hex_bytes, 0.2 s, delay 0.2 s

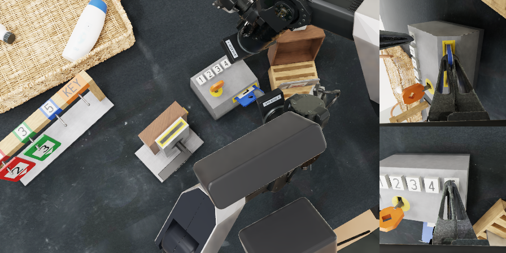R 98 738 313, -27 96 1, 85 23 48, 0. L 147 750 229, -31 57 76, 33 82 -47, 4. Camera 817, 0 98 21, 100 0 0

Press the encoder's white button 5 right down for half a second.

81D7DB755800800800FFF800800800800800800FFF
